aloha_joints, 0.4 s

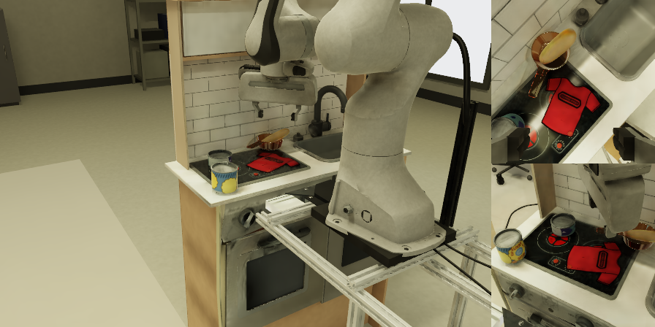R joints -4 2 -3 -161 -5 165 90, 375 -43 137, 3 -3 -100, -73 -68 -1, 78. Camera -546 590 463, 80 -47 -38, -50 -86 0
[-0.067, 0.030, -0.052, -2.816, -0.081, 2.881, 1.565, 1.00]

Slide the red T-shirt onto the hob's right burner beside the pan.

done
